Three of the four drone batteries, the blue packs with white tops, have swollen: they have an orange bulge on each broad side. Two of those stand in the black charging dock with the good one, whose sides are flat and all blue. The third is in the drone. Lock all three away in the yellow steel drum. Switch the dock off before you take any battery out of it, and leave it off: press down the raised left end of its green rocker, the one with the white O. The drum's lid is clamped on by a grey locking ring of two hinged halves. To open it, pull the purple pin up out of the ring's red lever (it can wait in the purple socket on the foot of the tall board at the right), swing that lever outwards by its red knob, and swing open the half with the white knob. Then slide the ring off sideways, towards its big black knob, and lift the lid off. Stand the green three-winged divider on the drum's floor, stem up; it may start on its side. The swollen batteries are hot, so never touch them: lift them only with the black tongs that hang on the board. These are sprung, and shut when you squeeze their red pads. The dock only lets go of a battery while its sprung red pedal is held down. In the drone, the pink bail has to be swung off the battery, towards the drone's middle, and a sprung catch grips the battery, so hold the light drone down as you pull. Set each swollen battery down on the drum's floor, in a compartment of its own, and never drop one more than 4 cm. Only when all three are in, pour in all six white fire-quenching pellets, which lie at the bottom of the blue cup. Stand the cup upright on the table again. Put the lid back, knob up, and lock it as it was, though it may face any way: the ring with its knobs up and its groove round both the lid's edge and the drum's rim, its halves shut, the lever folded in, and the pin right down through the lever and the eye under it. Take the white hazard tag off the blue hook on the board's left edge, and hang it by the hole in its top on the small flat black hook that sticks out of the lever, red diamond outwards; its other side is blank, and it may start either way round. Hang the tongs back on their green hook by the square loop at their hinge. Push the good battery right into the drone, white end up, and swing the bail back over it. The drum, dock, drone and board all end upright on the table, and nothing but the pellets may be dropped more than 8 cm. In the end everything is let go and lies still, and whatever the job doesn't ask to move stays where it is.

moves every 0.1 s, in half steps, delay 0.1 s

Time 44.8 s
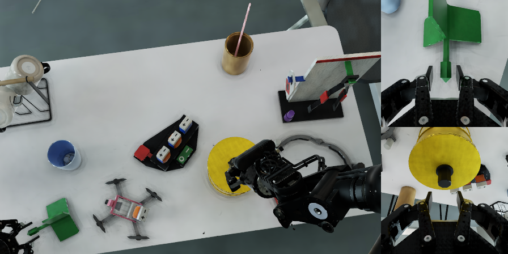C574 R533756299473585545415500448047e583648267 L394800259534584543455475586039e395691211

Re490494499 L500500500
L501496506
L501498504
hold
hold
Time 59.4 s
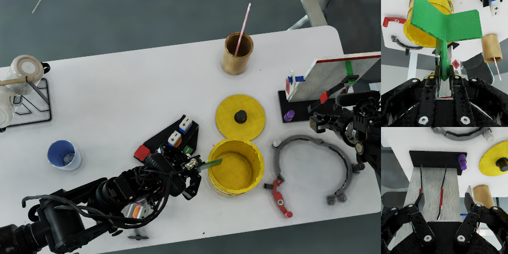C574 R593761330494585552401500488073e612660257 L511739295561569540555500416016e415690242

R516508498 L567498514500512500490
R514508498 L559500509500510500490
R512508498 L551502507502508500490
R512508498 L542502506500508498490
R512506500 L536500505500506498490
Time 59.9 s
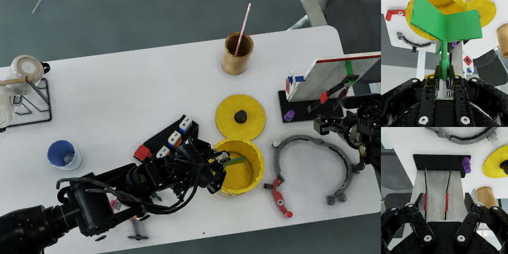C574 R596763330494585552401500489073e612661257 L525740297564569534547500412016e426689250

R512506500 L527500506
R510504499 L526500504500504500490
R510504499 L520500505
R510506499 L518498503500504500490
R512506500 L518500503
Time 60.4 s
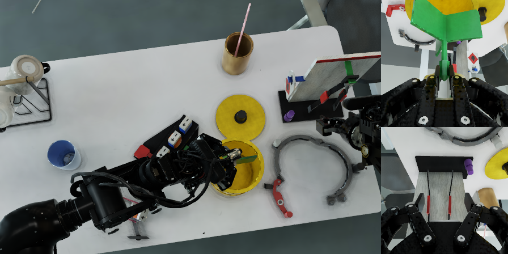C574 R598764329494585552401500489073e613661257 L531741298565569532545499410016e431689253

R510506499 L518500505
R510504499 L516500502500504500490
R510506497 L516500502
R508504499 L510498503
R506500501 L506498501
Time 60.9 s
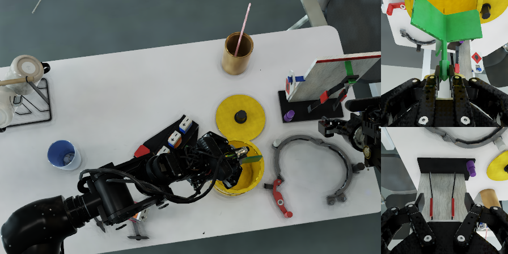C574 R600765329494585552401500489073e613662257 L534741299566569530543499410016e434689254

R504498503
hold
L504498501
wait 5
R500502516 L500504498502500498490
R499506534502500500500 L500510498
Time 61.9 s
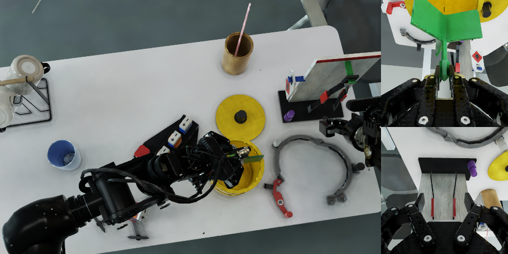C574 R600765330495585553401500490073e613663257 L535741299566569531542500409016e435689254

R495508538 L498534498
R493508531 L498552500
R492506525 L499564496
R493506523 L501566496
R493506519 L500568498
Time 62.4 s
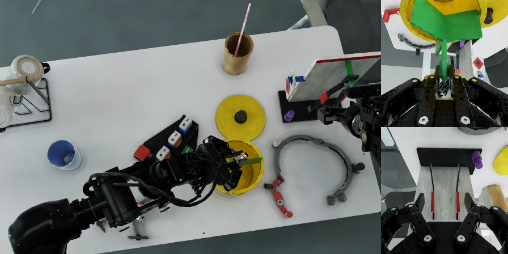C574 R600766338495584553401500490073e609666261 L535751299566568531542501409016e436694253

R496506516 L500568498
R496506514 L500560498
R494504511 L501554496
R494504511 L501546496
R494504511 L501540496
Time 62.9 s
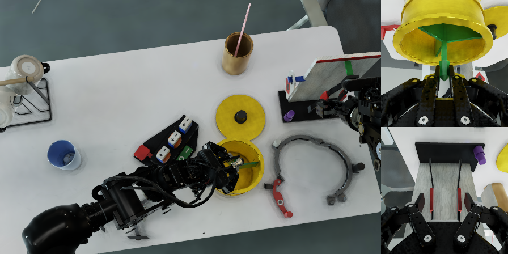C574 R600767342495584553401501490073e606668264 L535766299566568531542501409016e439700252

R496504512 L500532498
R494504511 L500528498
R495504507 L500524498
R496504501 L500520498
R496504499 L500516498e506500501
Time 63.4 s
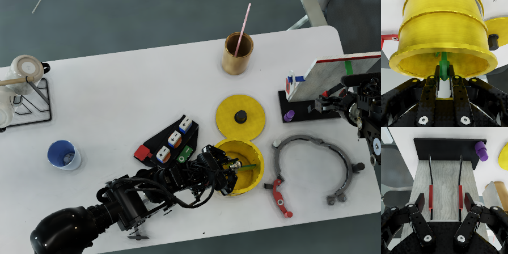C574 R599767345495584553401501489073e604670265 L535774299566568531542500409016e441704251

R496502499 L500516498
R496502499 L500512500
R496502499 L500512500
L500516498
L500516498
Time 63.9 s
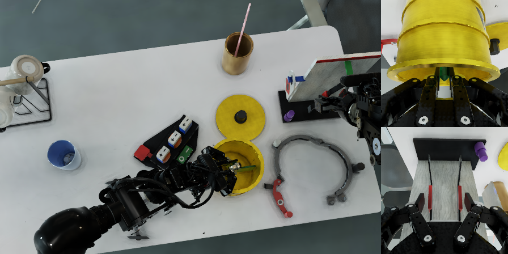C574 R599767345495584553401500489073e604670265 L535777299566568531542500409016e442704251

L500510498
hold
hold
hold
R500500500500500500470 L500500498502500500514
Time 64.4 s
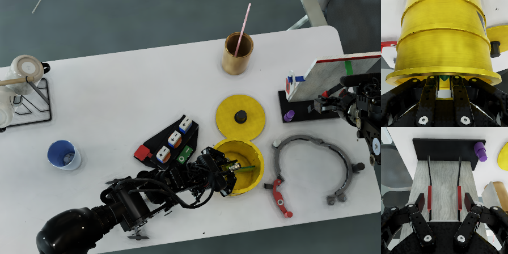C574 R599767345495584553401500489073e604670265 L535779299566568531542500409016e443705251

R500500500500500500470 L500500498502500500510
R500500500500500500480 L500500498500500500507
R500500500500500500494
hold
hold
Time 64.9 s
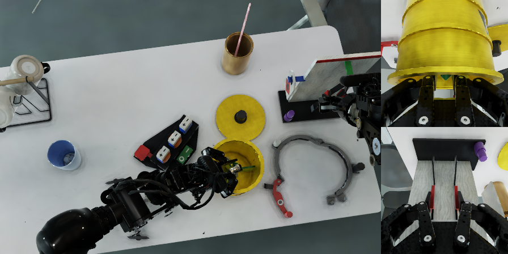C574 R599767345495584553401500489047e604670265 L535778299566568532542501409026e443705251

hold
R500500500500500500506 L500482500
L500464500
R500490500 L501448504
R502480500 L499446504
R504480503 L494444501500496500500
R506486503 L488444498498492500500
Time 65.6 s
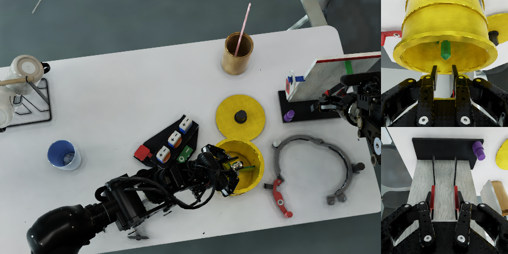C574 R599766344494585553401500489047e605669264 L534769299566568532543500410026e439701252

R505494482 L479464495492484499500
R507496469 L471484494488478498500
R508496461 L467500489488476498500
R508494459 L467502487488476498500
R507494449 L468504485486476500500e480506487
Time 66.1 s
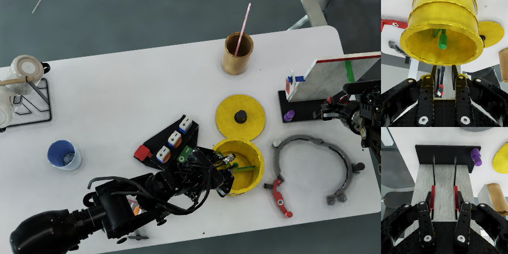C574 R599765338494585553401500489047e609665261 L528762298560570537559492419026e433701249

R508494443 L467504487486476500500e481506489
R489480450502496500500 L469502490488476498500
R468466459502490500500 L469502490486476498500
R453456473504486503500 L469504488486476498500
R451454477504486503500 L467504489488476498500
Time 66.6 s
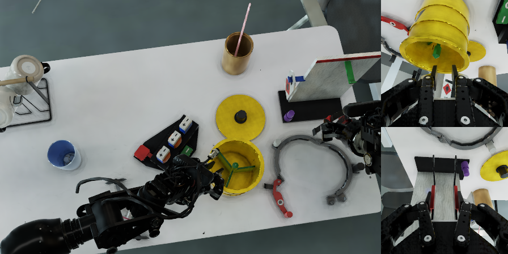C574 R595761325492584553401501484047e615659253 L520763295552575541575483437026e428703246

R451454477502486502500 L469506488486476498500
R449454476502484502500 L469506490486474500500e488490498
R451454479504484503500 L469504490488474498500e488454516
R449456476504486503500e516494474 L469500493490476499500
R447460476504486503500e513496478 L465496501492476501500
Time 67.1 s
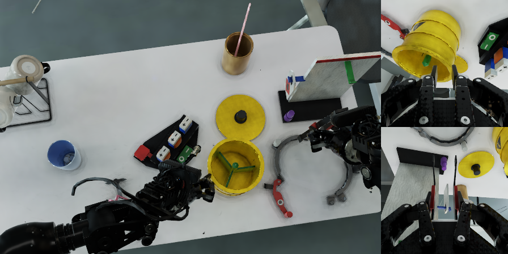C574 R582750318483584552405499470047e618654247 L512766291543580541588474459026e425700246

R445464474504484503500 L468496499492476501500e502426527
R443468474502484502500 L468494499492478501500
R439468475502484502500 L472494500492478501500
R439474473504484503500 L470502496488476500500e505456511
R438478471504484501500 L470500496490476499500
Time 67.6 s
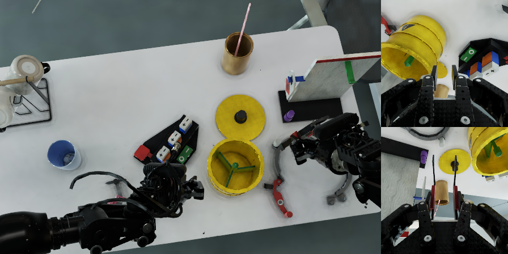C574 R567742311474582550410498457047e619652244 L503767288533585540594471484026e424686250

R436484471502484500500 L470498498490476499500
R434486470504482503500 L469504491488476500500e501470504
R436492471504484503500e488500516 L470502496490476501500
R436494471502484502500 L473500494490476499500
R434500466500484502500 L469504491488476498500
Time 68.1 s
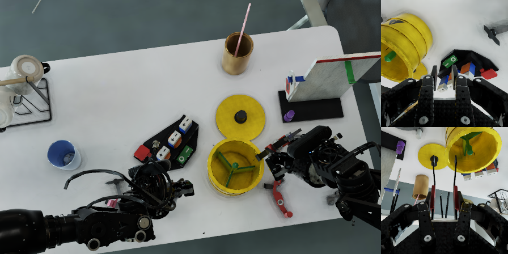C574 R551739303466581548417498445047e616650247 L495769286525590537595470510026e424679251

R436500467502484500500 L469506491488476500500
R434502466502482500500 L469506493488474500500e502476502
R434502466502482502500 L470504496490476501500
R436500467502484502500 L470500500492476499500
R436500465502484500500 L469504493488474498500
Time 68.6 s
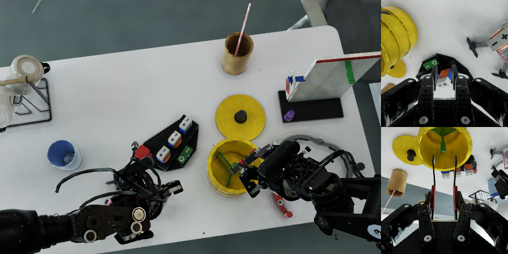C574 R534739295458579544426498433047e608649254 L487771284518594531590472534026e423676250

R434502466502482500500 L467508491486474500500e500476500
R434504464502482500500 L467506493488476500500e504470501
R436506467502484500500 L469500502492476499500
R436506465500484502500 L470502498490474499500
R436508467500484502500e436490523 L467506493488474500500e498484498
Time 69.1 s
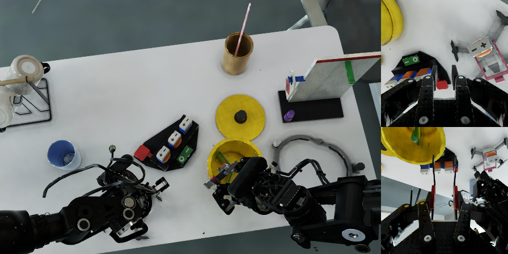C574 R518739287451578538436498423047e597649262 L479773281512597522578477558026e422673249

R436510469502484500500e428490522 L467508493488476500500e502478500
R436512469504482501500 L469502502490476501500
R436512469504482503500 L470502498490474499500
R438516467502484500500 L469506493490474499500
R438518469502484500500e424500509 L467508491488476500500e502480498
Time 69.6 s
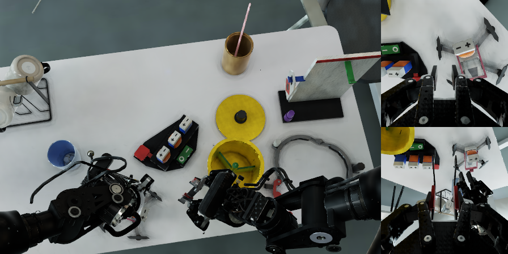C574 R502742278445577532448498415047e581649268 L470774278509599513563484576026e420671248

R440522469502484502500e424500505 L471506492488478500500e512472504
R441520471504484501500 L479498505494482499500
R447520472502484500500 L480500501494482499500
R453518477502486502500 L479504495492484501500
R462514480500490502500 L482504495492486501500e513480506
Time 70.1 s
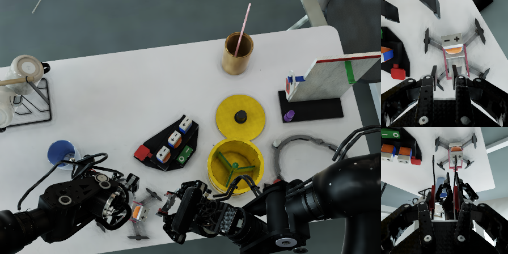C574 R487747271440576526460499408047e565652270 L464776276508600504547492588026e420668247

R474508486500494500500 L488502498496490499500e519474509
R479508491502494500500e474500496 L491496507500494500500
R481508491 L492500503498492500500
R483504493502496500500 L488502500496490499500
R486502496 L490502499496494499500e517484507
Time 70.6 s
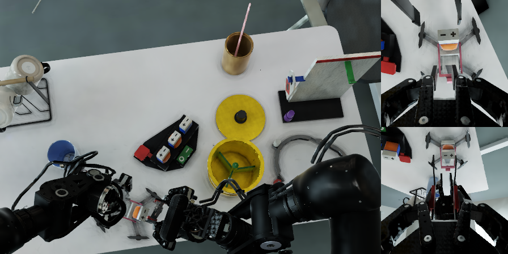C574 R481750268439576522465499406047e559654270 L460777275508600500538497592026e421665248

R488502496500496500500 L492502499496494499500e521480509
R487504494 L495498505500494502500
R486504496502496502500 L493500503498494502500
R487504494 L490502499496494499500
R492502499 L494502499e510490503
